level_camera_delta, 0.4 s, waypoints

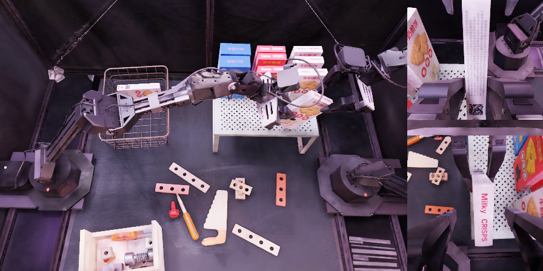R 305 629 418, -65 76 1, 1 -1 100, 57. L 248 701 423, 85 53 0, 0 0 -100, 20. Camera 957, 1 90 44, 100 -1 0

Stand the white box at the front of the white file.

R500500500500500500501 L499491501500500498480
